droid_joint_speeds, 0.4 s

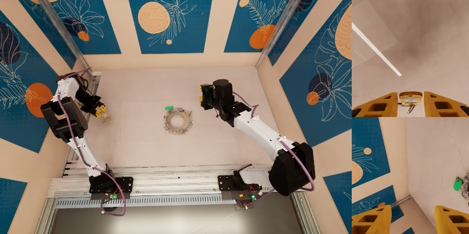R joints 24 76 56 -10 0 102, 380 -137 222, 79 35 -50, -53 -2 -85, 40. L joints 20 122 104 -80 12 -40, 366 407 83, -7 -24 -97, 88 -47 5, 21. Camera -114 -10 849, 50 0 -87, -2 -100 -1

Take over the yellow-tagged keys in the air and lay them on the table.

[0.00, 0.00, 0.00, 0.00, 0.00, 0.00, 0.57, 0.09, 0.21, -0.01, 0.06, 0.05, 0.10, 0.92]
